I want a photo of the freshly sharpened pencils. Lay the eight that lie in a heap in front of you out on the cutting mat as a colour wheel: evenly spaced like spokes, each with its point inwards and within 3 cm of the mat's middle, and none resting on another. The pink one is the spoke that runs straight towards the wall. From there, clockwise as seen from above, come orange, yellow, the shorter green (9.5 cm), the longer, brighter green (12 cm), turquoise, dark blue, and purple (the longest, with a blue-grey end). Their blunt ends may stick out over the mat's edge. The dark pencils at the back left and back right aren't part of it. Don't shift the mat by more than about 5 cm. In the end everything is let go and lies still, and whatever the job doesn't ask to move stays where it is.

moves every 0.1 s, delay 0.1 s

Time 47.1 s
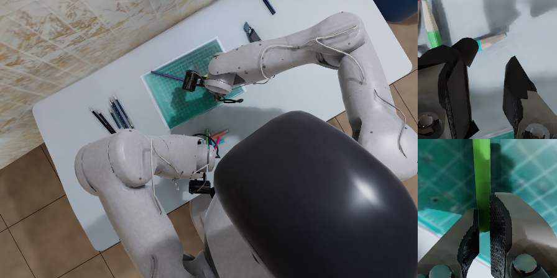C589 R509788301501600500523500597006e578688312 L491780242499600502400499500013e460644240

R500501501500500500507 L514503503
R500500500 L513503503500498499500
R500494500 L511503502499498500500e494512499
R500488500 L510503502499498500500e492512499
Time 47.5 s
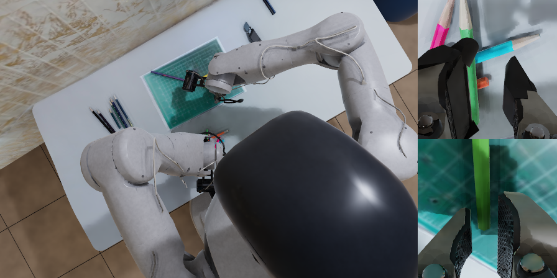C589 R509788301501600499523500597014e578687312 L496782243499600500400499497013e461647241

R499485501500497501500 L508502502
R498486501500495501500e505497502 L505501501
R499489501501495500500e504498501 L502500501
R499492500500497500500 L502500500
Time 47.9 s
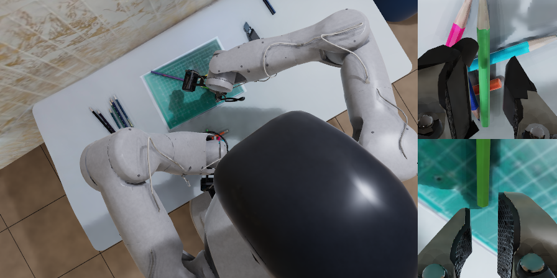C589 R509783301501600500519500598014e579685312 L499782244499600500400499496013e459650241

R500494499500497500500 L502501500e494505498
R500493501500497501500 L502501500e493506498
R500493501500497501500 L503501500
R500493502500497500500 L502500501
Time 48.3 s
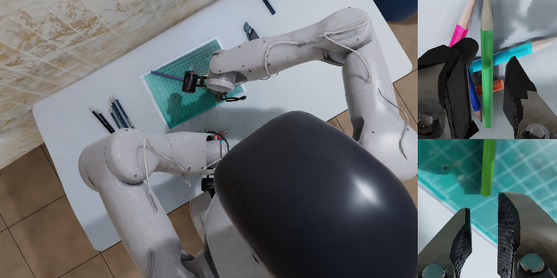C589 R509780301500600499515501599014e580684313 L499782244499600500400499496013e458651240

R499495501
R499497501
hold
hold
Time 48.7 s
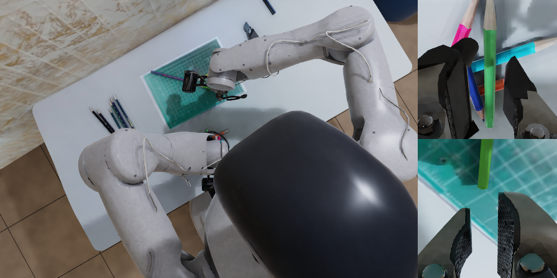C589 R509779301501600499513501599014e580683313 L499782244499600500400499496013e458652240

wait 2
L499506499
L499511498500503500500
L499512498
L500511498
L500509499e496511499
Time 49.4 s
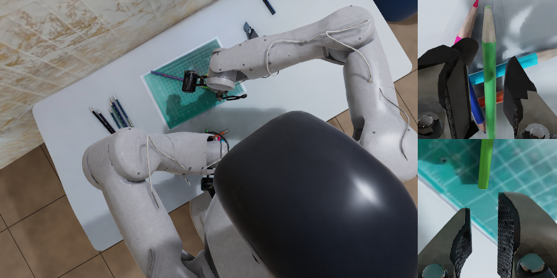C589 R509778301500600499512501599014e580683313 L499786244499600500400499498013e459654241

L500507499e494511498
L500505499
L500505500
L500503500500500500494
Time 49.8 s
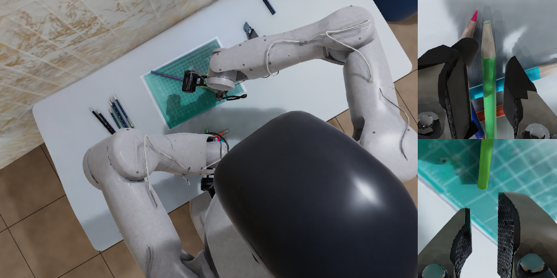C589 R509778301500600499512501599014e580683313 L499788244499600500400499498013e458658241

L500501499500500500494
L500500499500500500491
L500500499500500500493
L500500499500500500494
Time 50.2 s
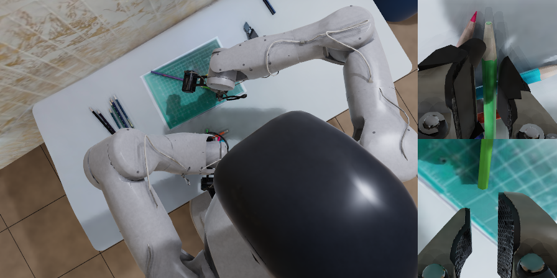C589 R509778301500600499512501599014e580683313 L499789244499600500400499498006e457658241

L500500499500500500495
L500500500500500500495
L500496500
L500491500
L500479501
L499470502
